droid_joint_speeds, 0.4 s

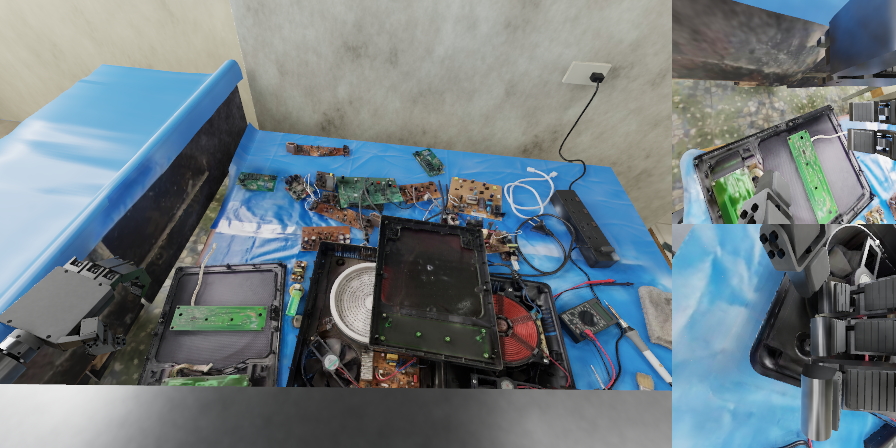R joints -144 98 -61 93 138 -66 44, 138 -407 52, 6 30 -95, -96 28 3, 0, tips -62 -84 119, -58 -90 114, -31 -92 92, -6 -90 64. L joints -131 -24 33 113 -102 75 -124, 295 414 213, -5 0 -100, 98 18 -5, 78, tips -58 69 138, -74 156 130, -52 182 130, -11 105 32. Torso joints 46. Base. Camera 59 0 790, 62 1 -78, 1 -100 -1

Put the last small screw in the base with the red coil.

[0.02, 0.00, 0.00, -0.05, -0.01, 0.00, -0.02, 1.00, 0.000, 0.000, 0.000, 0.000, 0.000, 0.000, 0.000, 0.000, 0.000, 0.000, 0.000, 0.000, 0.00, 0.00, 0.00, 0.00, 0.00, 0.00, 0.00, 0.39, 0.000, 0.000, 0.000, 0.000, 0.000, 0.000, 0.000, 0.000, 0.000, 0.000, 0.000, 0.000, 0.000, 0.000, 0.000, 0.000]
